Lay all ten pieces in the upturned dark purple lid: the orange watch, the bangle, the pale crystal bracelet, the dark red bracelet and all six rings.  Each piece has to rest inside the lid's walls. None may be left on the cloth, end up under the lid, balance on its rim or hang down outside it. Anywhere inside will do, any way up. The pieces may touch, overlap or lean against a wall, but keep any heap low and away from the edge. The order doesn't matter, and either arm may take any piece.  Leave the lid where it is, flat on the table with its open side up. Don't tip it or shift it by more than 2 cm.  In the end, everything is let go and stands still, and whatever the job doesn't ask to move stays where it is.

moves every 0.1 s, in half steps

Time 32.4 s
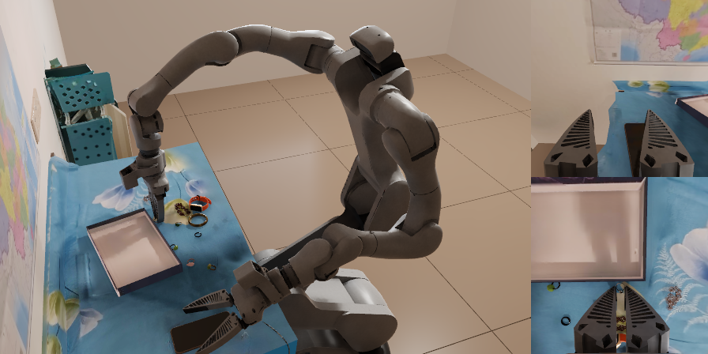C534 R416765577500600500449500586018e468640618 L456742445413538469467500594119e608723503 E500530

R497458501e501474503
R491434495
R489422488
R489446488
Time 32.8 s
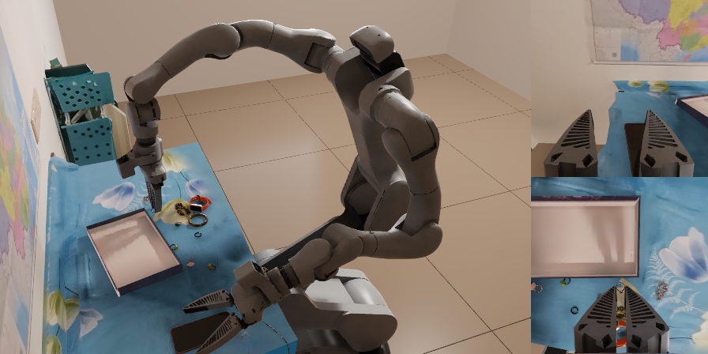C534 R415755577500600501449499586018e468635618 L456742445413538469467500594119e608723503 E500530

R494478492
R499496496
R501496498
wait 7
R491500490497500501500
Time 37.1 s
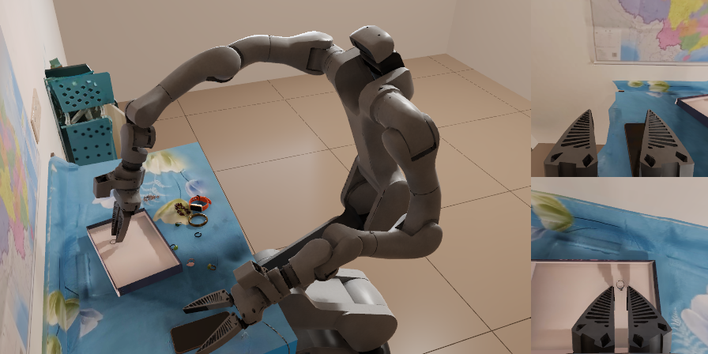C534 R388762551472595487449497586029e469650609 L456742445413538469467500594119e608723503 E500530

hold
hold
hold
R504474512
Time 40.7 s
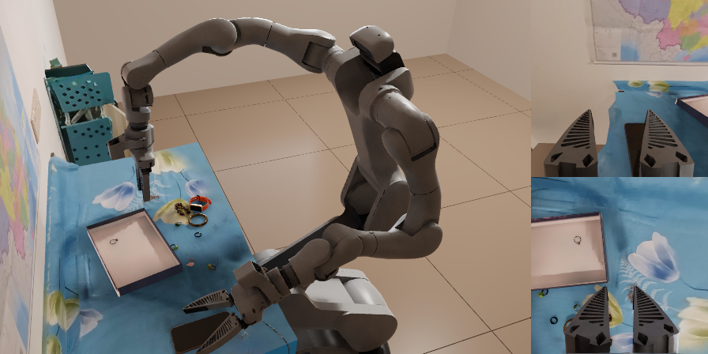C534 R402752592494600497458500591059e468637629 L456742445413538469467500594119e608723503 E500530

R508502526501502496500
R505500523
R506502521503500497500
R508504520e499492496
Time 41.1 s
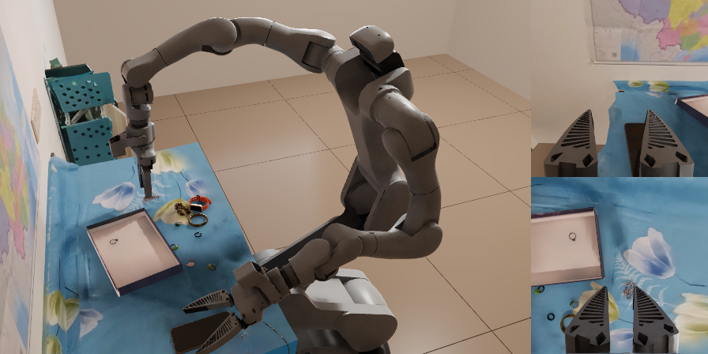C534 R404752597496600498458500591059e468637630 L456742445413538469467500594119e608723503 E500530

R509504518501502496500e501490496
R504498508
R502496507
R505498510501500498500
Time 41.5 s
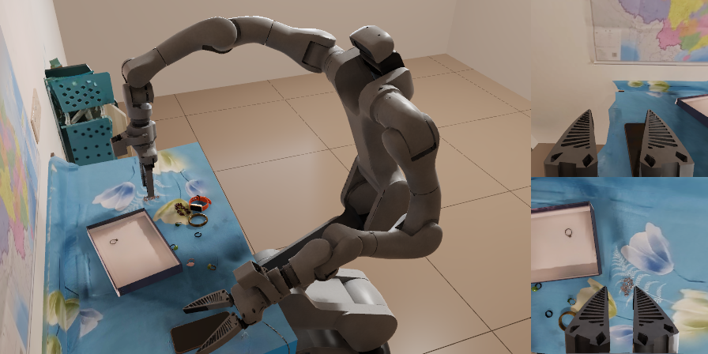C534 R405753599498600498459501591059e468636631 L456742445413538469467500594119e608723503 E500530

R502500511
R504502514
R508504515503500497500
R504502514e499500496
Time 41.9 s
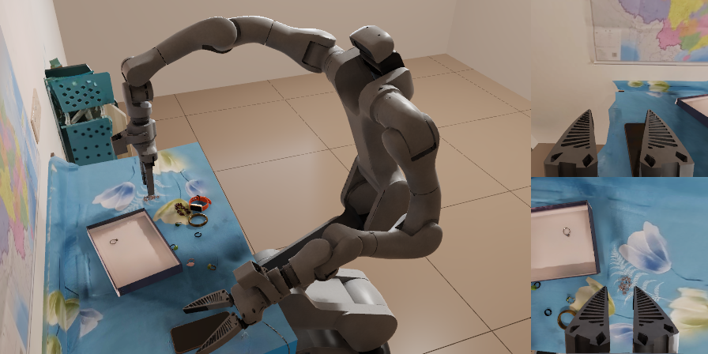C534 R405752601498600499459501591059e468636631 L456742445413538469467500594119e608723503 E500530

R506504515
R507504511501500498500
R503500510
R504500514501502498500
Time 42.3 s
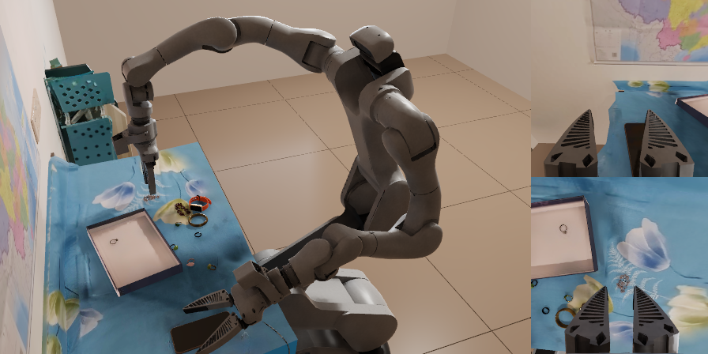C534 R406752602499600499460501592059e468636631 L456742445413538469467500594119e608723503 E500530

R504500514
R503502510
R504502508
R504502506
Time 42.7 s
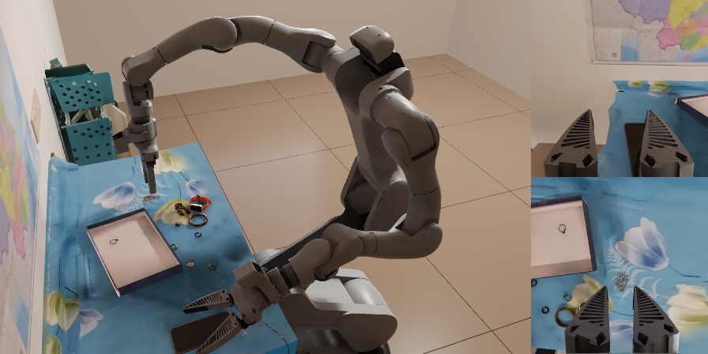C534 R406752603500600499460501592059e468636632 L456742445413538469467500594119e608723503 E500530

R503502505
R501500504
R501502504
R503502503
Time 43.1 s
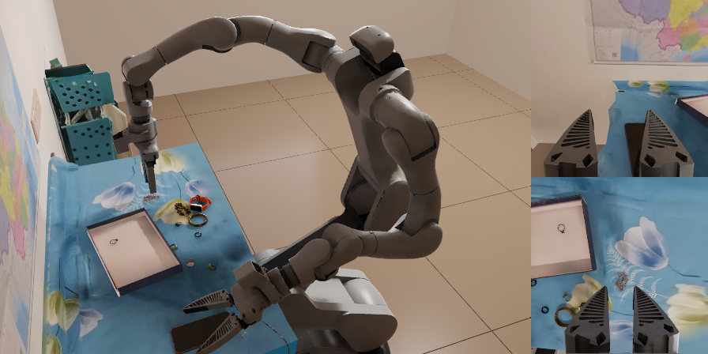C534 R406752603500600499460501592059e468636632 L456742445413538469467500594119e608723503 E500530

hold
hold
hold
hold
R496512501
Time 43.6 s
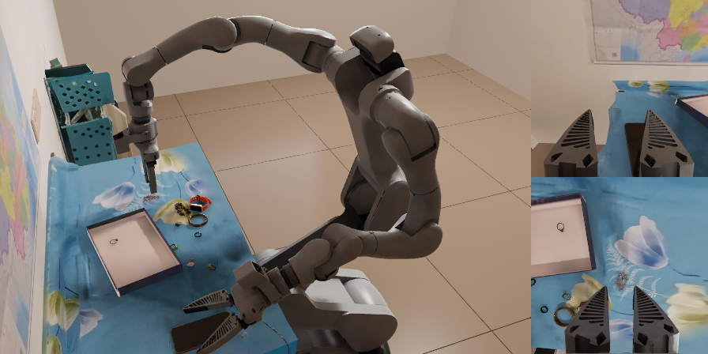C534 R406753604500600499460501592059e468636631 L456742445413538469467500594119e608723503 E500530

R494524500
R494532500
R492534497503498499500
R496522494
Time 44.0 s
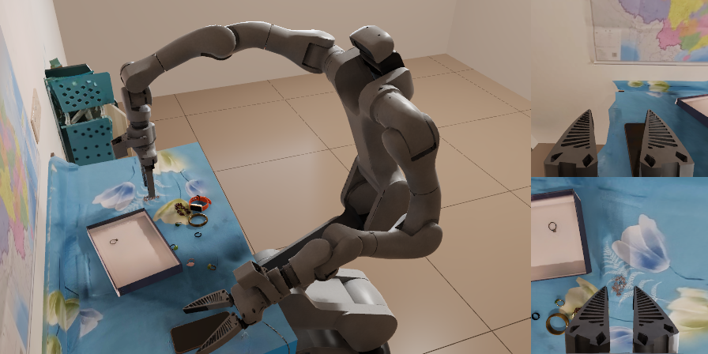C534 R404757604500600500460500592059e468641629 L456742445413538469467500594119e608723503 E500530

R504524495
R504528495
R502532494
R500526494
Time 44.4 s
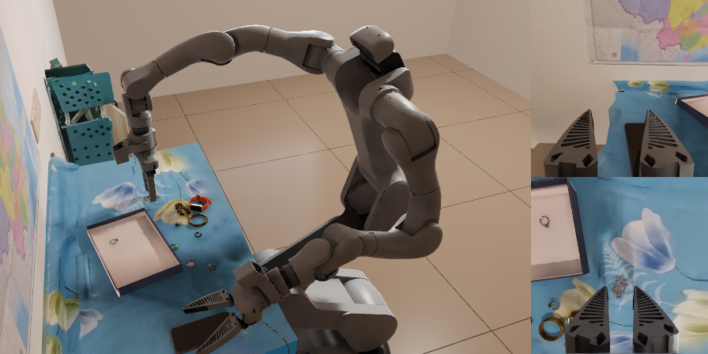C534 R405762604501600501460499592059e467644628 L456742445413538469467500594119e608723503 E500530

R499522496
R499516496
R499512496
R500506494497500501495
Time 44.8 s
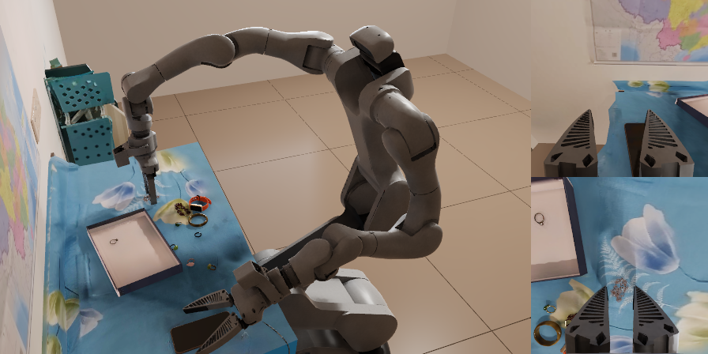C534 R405765605501600501460500592058e467646628 L456742445413538469467500594119e608723503 E500530

R500504494497500501495
R498500493498500499490
R497498495500500500490
R503502499500500500490
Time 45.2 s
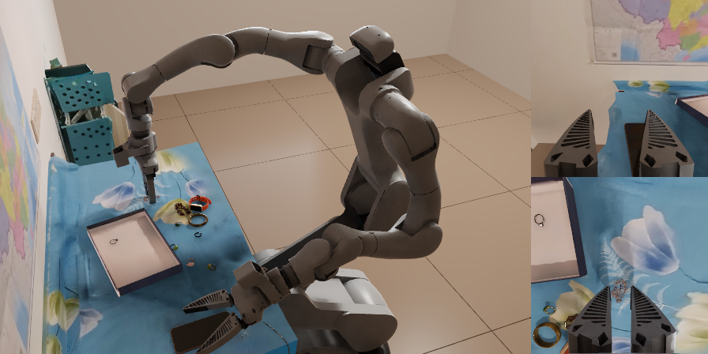C534 R405765604500600500460500592044e467646628 L456742445413538469467500594119e608723503 E500530

R504502495500500500490
R497500497500500500490
R496500499500500500490
R501502503500500500490
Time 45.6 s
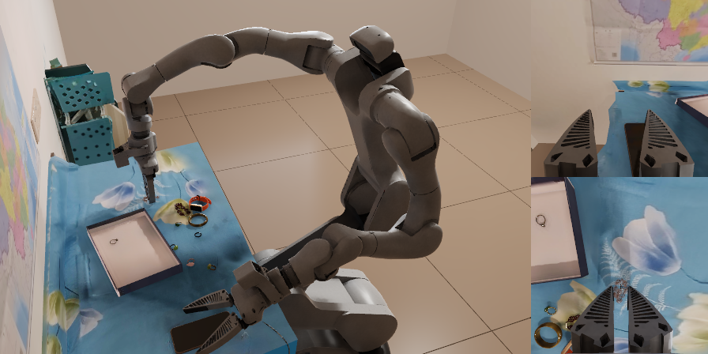C534 R405765604500600500460500592032e467646628 L456742445413538469467500594119e608723503 E500530

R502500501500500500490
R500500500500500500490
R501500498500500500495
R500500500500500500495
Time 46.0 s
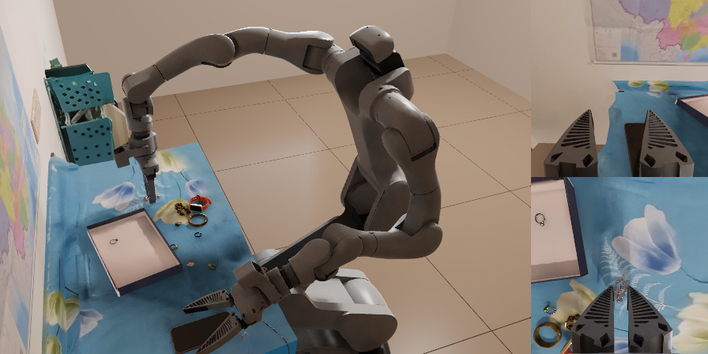C534 R405765604500600500460500592031e467646628 L456742445413538469467500594119e608723503 E500530

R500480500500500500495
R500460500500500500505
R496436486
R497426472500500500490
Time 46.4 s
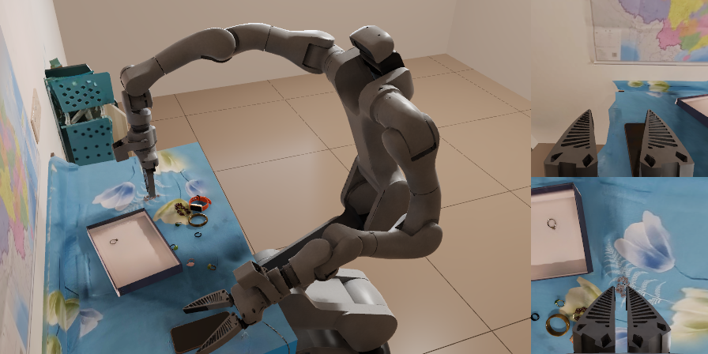C534 R406757602501600500460500592023e468642628 L456742445413538469467500594119e608723503 E500530

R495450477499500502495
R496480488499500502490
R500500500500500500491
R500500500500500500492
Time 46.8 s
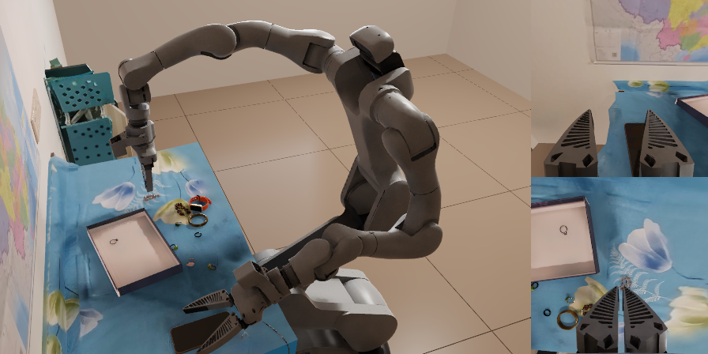C534 R405753600501600500460500592007e468639627 L456742445413538469467500594119e608723503 E500530

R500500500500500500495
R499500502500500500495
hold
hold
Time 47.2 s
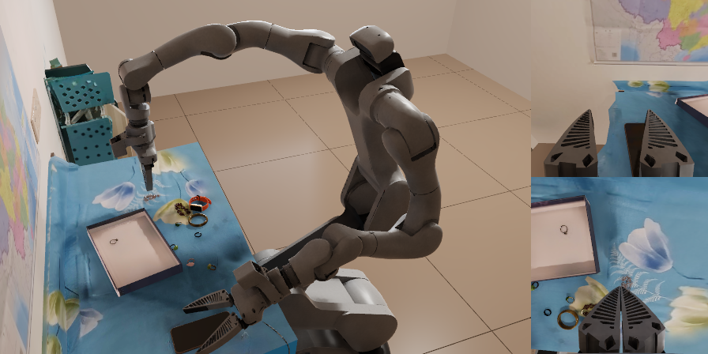C534 R406753600501600500460500592000e468639627 L456742445413538469467500594119e608723503 E500530

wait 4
R499500504500502500540
R499500508500502500540
R501500511500504500540
R499500510500504500527
